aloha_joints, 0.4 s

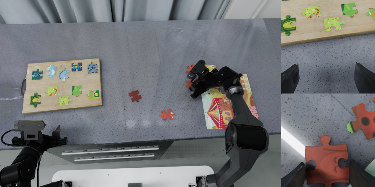R joints -8 107 -78 27 53 -65, 416 -279 13, 29 31 -91, 72 -69 0, 47. L joints 15 37 -34 -14 48 18, 207 306 105, 72 0 -69, -3 -100 -3, 69. Camera -1 4 859, 41 -4 -91, -3 -100 3
[0.256, 0.638, -0.596, -0.245, 0.830, 0.323, 0.66, -0.133, 1.875, -1.356, 0.471, 0.926, -1.143, 0.45]

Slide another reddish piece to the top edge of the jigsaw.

[0.259, 0.711, -0.602, -0.245, 0.836, 0.319, 0.67, -0.142, 1.840, -1.287, 0.472, 0.911, -1.165, 0.56]
